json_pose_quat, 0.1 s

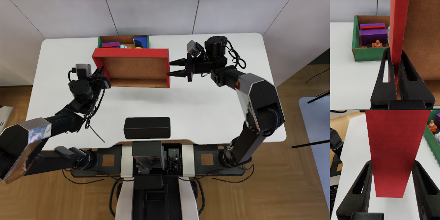R 320 -62 204, 3 98 -21, 96 -9 -26, 49. L 336 213 183, 96 -11 -26, -9 -99 9, 9. Camera -48 -36 820, 31 0 -95, -1 -100 0
{"right": {"position": [0.320, -0.062, 0.204], "rotation": [0.495, -0.626, -0.460, -0.389], "gripper": 0.049}, "left": {"position": [0.336, 0.213, 0.183], "rotation": [0.065, 0.792, -0.009, 0.607], "gripper": 0.009}}

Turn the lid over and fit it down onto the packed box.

{"right": {"position": [0.319, -0.062, 0.203], "rotation": [0.497, -0.627, -0.458, -0.387], "gripper": 0.004}, "left": {"gripper": 0.028}}
